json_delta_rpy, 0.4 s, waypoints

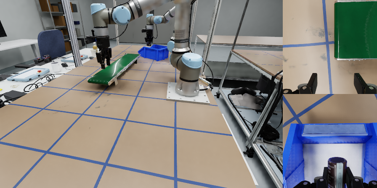R 395 -526 140, 1 0 -100, -52 -85 0, 31. L 509 462 182, 0 0 -100, -6 -100 0, 64. Camera 128 1239 458, 17 -85 -49, -98 -20 0

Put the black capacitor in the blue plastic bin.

{"right": {"position": {"x": 0.0, "y": 0.6, "z": -42.4}, "rotation": {"roll": 0.1, "pitch": 0.2, "yaw": 0.0}, "grip": 0.00}, "left": {"position": {"x": 0.1, "y": -0.1, "z": 0.0}}}
